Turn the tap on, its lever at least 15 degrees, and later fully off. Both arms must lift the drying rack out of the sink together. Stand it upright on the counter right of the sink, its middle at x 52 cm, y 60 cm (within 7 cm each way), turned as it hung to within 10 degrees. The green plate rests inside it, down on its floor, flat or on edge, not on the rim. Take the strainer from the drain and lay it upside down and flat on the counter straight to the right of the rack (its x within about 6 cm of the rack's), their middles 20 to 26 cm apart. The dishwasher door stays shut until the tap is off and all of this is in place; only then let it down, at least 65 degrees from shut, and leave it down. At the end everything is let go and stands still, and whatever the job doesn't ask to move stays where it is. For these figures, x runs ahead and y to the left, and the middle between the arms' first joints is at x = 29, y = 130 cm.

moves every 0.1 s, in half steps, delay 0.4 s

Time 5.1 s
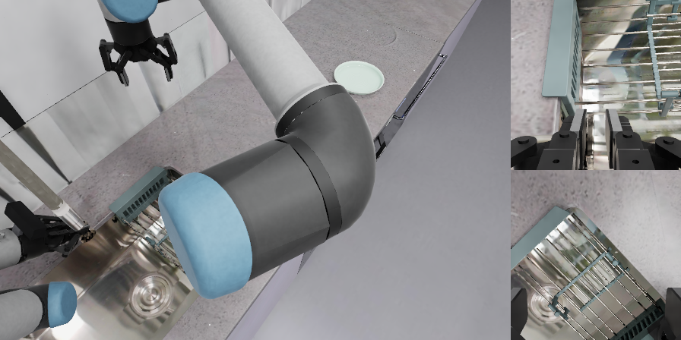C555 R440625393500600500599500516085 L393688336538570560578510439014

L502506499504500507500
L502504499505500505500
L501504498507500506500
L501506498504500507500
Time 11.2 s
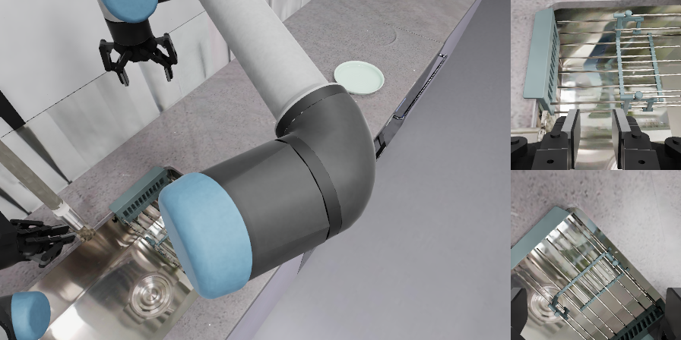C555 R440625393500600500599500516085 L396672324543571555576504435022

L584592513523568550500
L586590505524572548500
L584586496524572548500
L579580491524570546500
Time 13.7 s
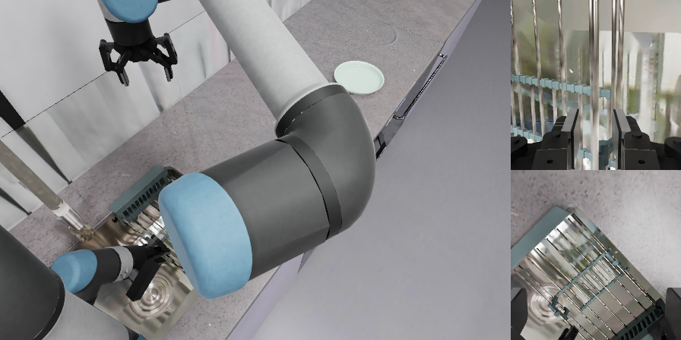C555 R440625393500600500599500516085 L437719329533585541448553433022

L502498501500500500488
L501500502500500500488
L499500502500500500478
L499500502500500500489
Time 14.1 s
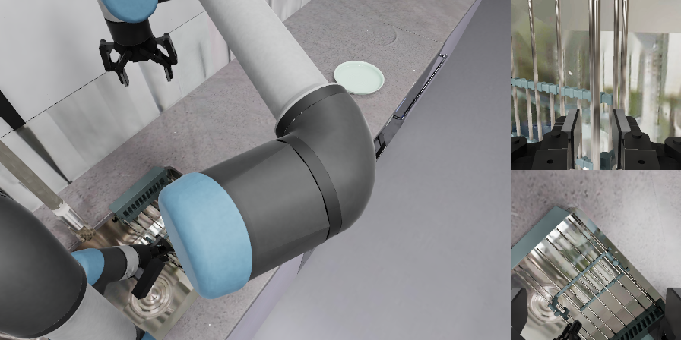C555 R440625393500600500599500516085 L438722330533585541448553433022

L500498500500500500490
L500500500500500500495
L494500492500502500495
L486500484500502500495
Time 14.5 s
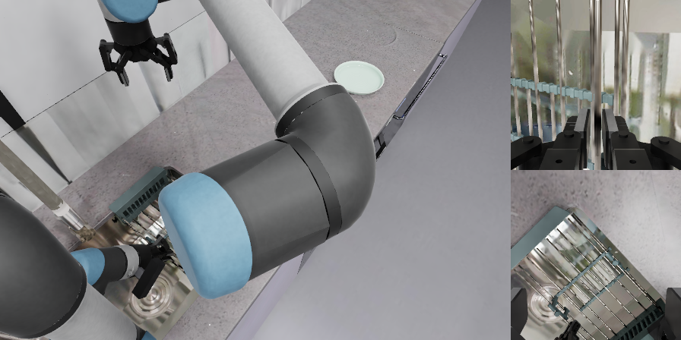C555 R440625393500600500599500516085 L438722331533585541448553433007

L482500476
L482498476
L482500476500502500495
L481500478
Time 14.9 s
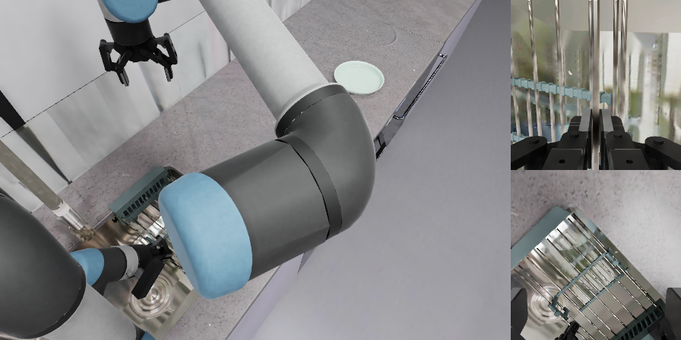C555 R440625393500600500599500516085 L438722330533585541447553433005

L487500486
L489500487500502500495
L489500487
L488500484
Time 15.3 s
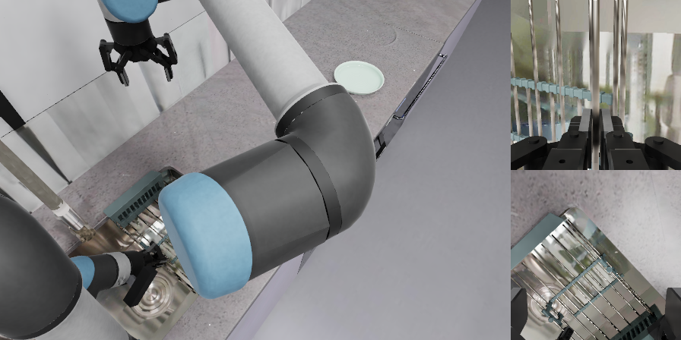C555 R440625393500600500599500516085 L435722326533585541447553434005

L487500486500502500495
L489500487
L489500487
L491502487
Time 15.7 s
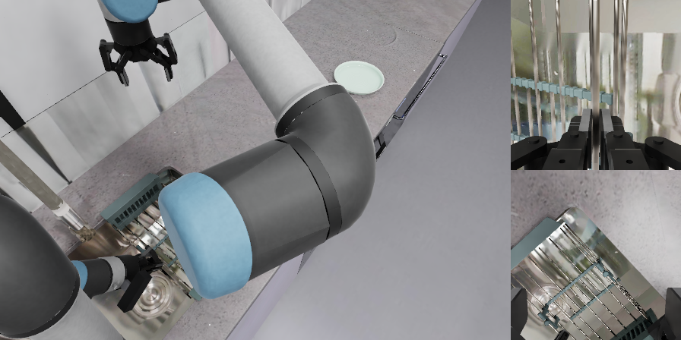C555 R440625393500600500599500516085 L432722323534585541446553435005

L491502489
L493502490498502499495
L493500490
L493500490
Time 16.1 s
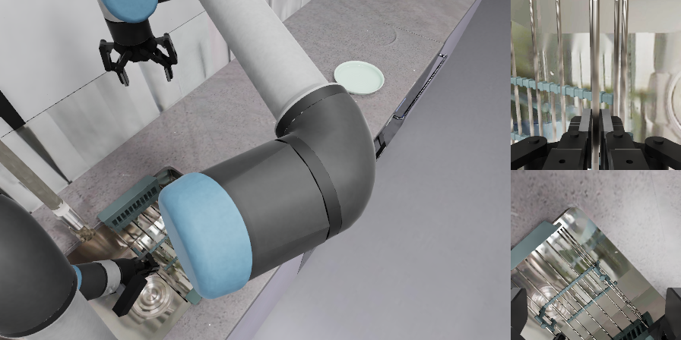C555 R440625393500600500599500516085 L431722321534585540445553435005

L494500492
L495500495
L495500495
L495500495
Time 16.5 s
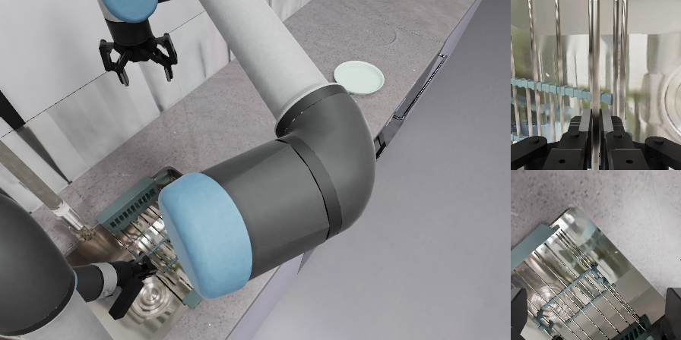C555 R440625393500600500599500516085 L429722319535585540445553435005

L495500495
L495500495
L496500493
L496502493500502500495
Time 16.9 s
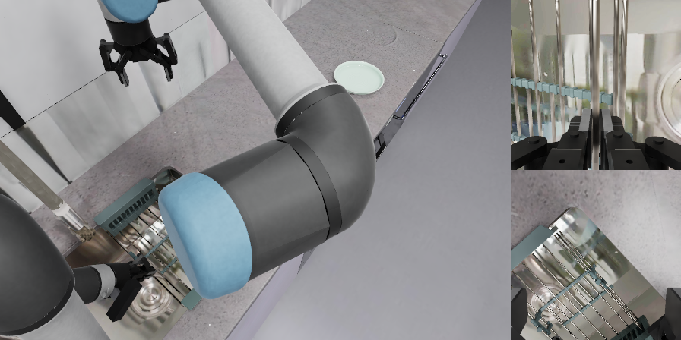C555 R440625393500600500599500516085 L428722318535585540445553435005

L495502495
L495502495
L495500495
L496500493
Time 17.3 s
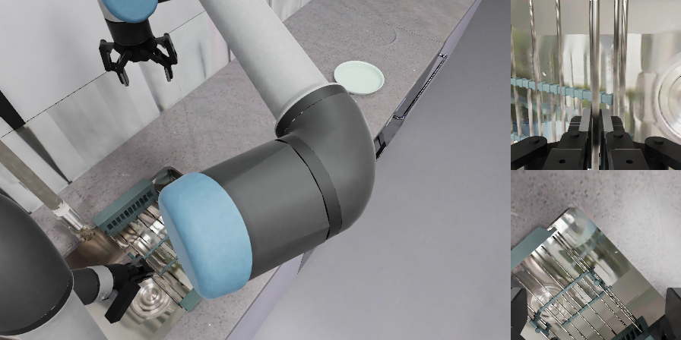C555 R440625393500600500599500516085 L428722318535585540445553435005

L495500495
L497500495
hold
hold
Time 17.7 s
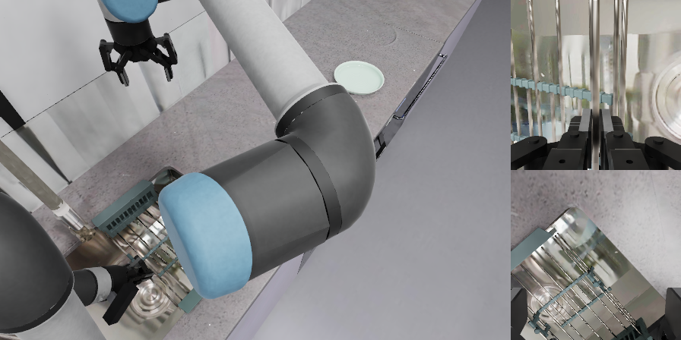C555 R440625393500600500599500516085 L427722317535585539445553436005

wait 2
R493526502497494497500
R479598502486480492500
R463694490473460484500
R464776457461444477500
R486816409454434473500
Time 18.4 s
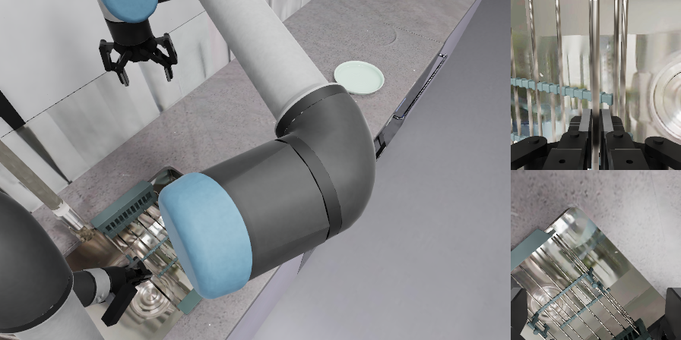C555 R440626393500600499599500516085 L427722316535585539444553436005

R502706426470456481500
R530690400469456483500
R555682378467456483500
R578704345458448478500
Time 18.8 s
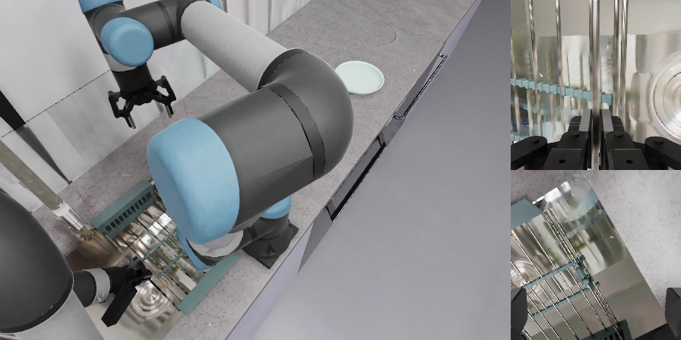C555 R435655391510599486593495536085 L427722316535585539444553436005

R563618395475466487500
R530550452487484494500
R507512490
hold
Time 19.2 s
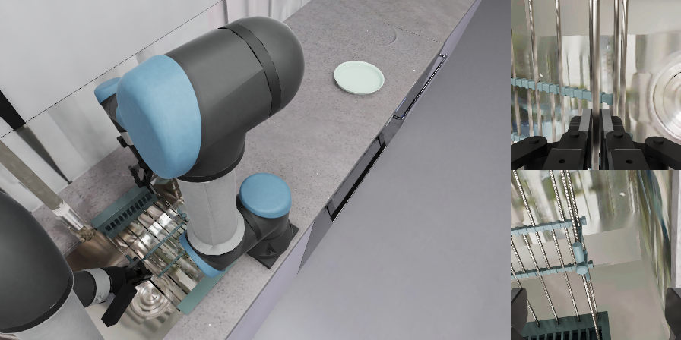C555 R441702368533589469573497568085 L427722316535585539444553436005

hold
hold
R505510497500500500460
R508518494502500501460
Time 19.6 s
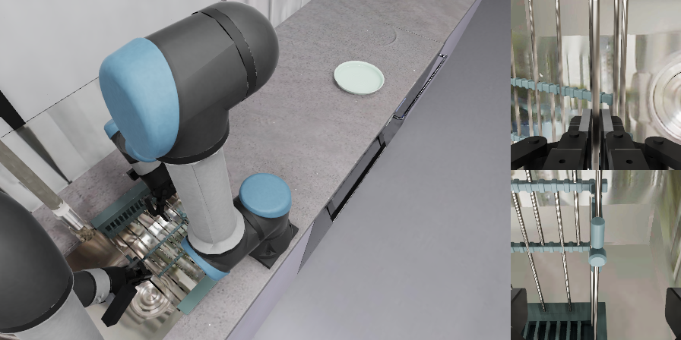C555 R447712358540585465566500576085 L427722316535585539444553436005

R510526493500502500460
R510524493500502500460
R513526491500502500474
R513524491500500500486
